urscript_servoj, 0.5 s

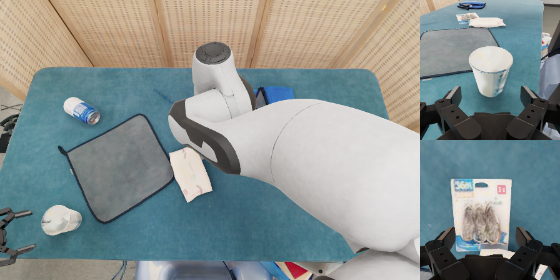R joints 12 31 9 -107 -6 137 29, 601 -28 96, 0 0 -100, -76 -64 0, 85. L joints 14 38 50 -131 -59 85 132, 279 476 77, 32 -81 -50, -93 -36 -1, 85. Camera 286 -21 773, 36 -1 -93, 0 -100 1
servoj([0.2056, 0.5394, 0.1583, -1.8616, -0.1096, 2.3895, 0.5057]) # right
rq_move(0) # right
servoj([0.2413, 0.6575, 0.8703, -2.2823, -1.0330, 1.4802, 2.2958]) # left
rq_move(0) # left

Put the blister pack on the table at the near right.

servoj([0.2221, 0.6493, 0.1486, -1.8029, -0.1347, 2.4433, 0.5107]) # right
servoj([0.2447, 0.6492, 0.8724, -2.2834, -1.0259, 1.4784, 2.2906]) # left
